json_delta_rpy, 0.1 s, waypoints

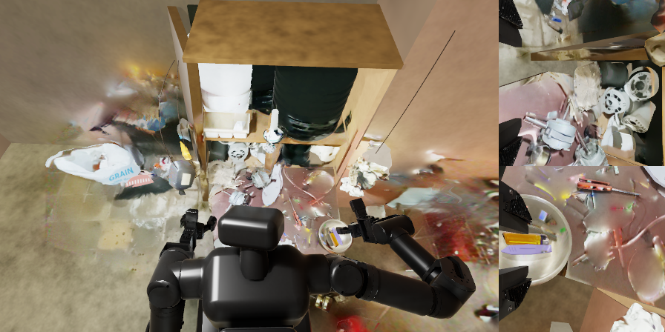R 303 -443 149, 39 11 -91, 27 -96 0, 40. L 376 228 181, 80 -11 -58, -15 -99 -2, 82. Camera -154 16 1389, 55 -1 -83, -3 -100 0

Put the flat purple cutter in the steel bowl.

{"done": true}
